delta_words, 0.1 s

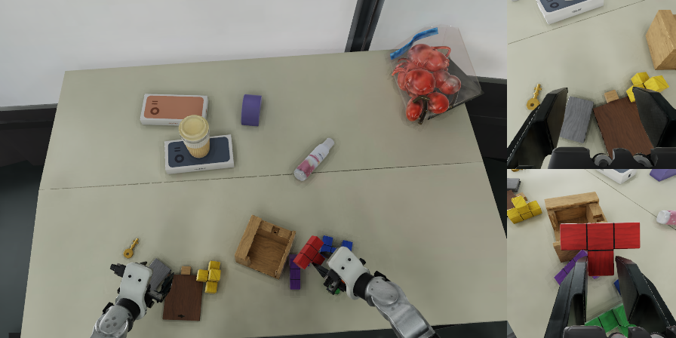R 125 927 225, -66 50 56, 63 -5 78, 23. L -220 931 207, 31 56 77, 93 1 -38, 60. Camera 1058, -2 90 43, 100 2 0

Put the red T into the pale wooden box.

R left 32 down 5 away 14 tipnear 5 ccw 5 tipright 5 close 14 L tipaway 0
